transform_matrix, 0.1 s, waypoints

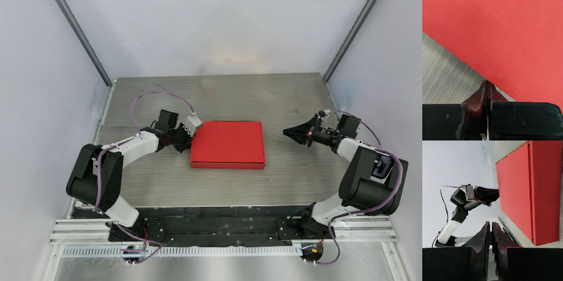R 328 -264 150, 57 79 -21, -14 -16 -98, 1. L 334 124 46, 37 -55 -75, -81 -58 2, 0. Camera -112 24 853, 50 1 -87, -1 -100 -2
right matrix: 0.808 -0.141 0.573 0.328 -0.589 -0.162 0.791 -0.264 -0.019 -0.977 -0.214 0.150; gripper: 0.001
left matrix: 0.447 -0.814 0.371 0.334 -0.603 -0.581 -0.547 0.124 0.661 0.021 -0.750 0.046; gripper: 0.000

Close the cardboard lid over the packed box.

right matrix: 0.811 -0.140 0.568 0.328 -0.585 -0.165 0.794 -0.264 -0.018 -0.976 -0.215 0.150
left matrix: 0.414 -0.825 0.384 0.342 -0.588 -0.565 -0.579 0.143 0.695 0.014 -0.719 0.066
